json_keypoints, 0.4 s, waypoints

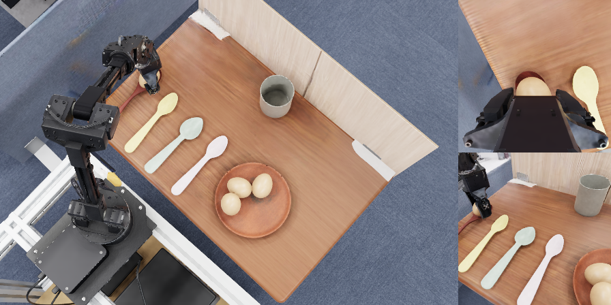R 268 156 26, -1 -1 -100, -35 -94 1, 50. Camera 51 -298 1210, 17 18 -97, 67 -74 -2
{"arm": {"points": [269.0, 156.5, 146.0, 280.3, 188.4, 25.7, 255.9, 123.2, 26.3]}}

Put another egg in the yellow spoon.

{"arm": {"points": [271.4, 153.2, 171.9, 282.9, 185.8, 51.7, 258.8, 119.7, 52.1]}}
